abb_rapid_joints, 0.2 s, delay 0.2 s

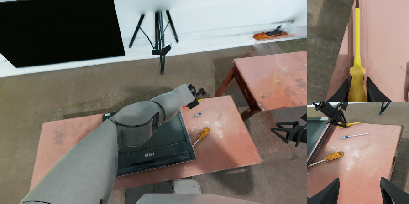R joints 33 -39 -26 95 -28 -26 58, 389 -503 228, 57 58 -58, 50 -81 -32, 55. L joints 51 -6 -93 -29 43 34 21, 618 -182 22, 15 -30 -94, -89 -45 0, 23. Torso joints -363. Base. Camera 162 62 898, 47 0 -88, 0 -100 0
T_ROB_R: MoveAbsJ [32.6,-39.3,-26.2,94.9,-27.6,-25.9,57.6], vmax, fine, tool0;
T_ROB_R: g_MoveTo 54.7;
T_ROB_L: MoveAbsJ [50.7,-6.2,-92.8,-28.6,43.0,34.5,20.8], vmax, fine, tool0;
T_ROB_L: g_MoveTo 23.3;
Set_torso [-362.9];
Set_base [0.0,0.0,0.0];

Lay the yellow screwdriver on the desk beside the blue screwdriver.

T_ROB_R: g_MoveTo 55.2;
T_ROB_L: MoveAbsJ [50.7,-6.2,-92.7,-28.6,43.1,34.3,20.8], vmax, fine, tool0;
T_ROB_L: g_MoveTo 42.2;
Set_base [-0.1,0.2,0.0];
